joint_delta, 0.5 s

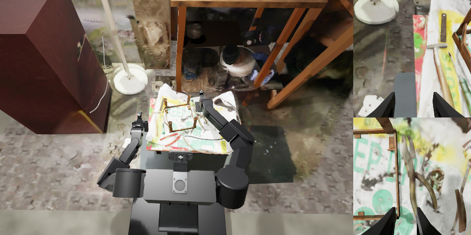R joints -55 23 60 -77 -53 -33 73, 582 -136 174, 39 9 -92, 19 -98 -2, 22. L joints 11 -31 -24 108 26 30 -54, 469 257 159, 79 0 -62, 0 -100 1, 39. Camera -136 12 1262, 51 1 -86, 3 -100 0

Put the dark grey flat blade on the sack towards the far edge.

R608623469272541430434501 L500500500500500500500501
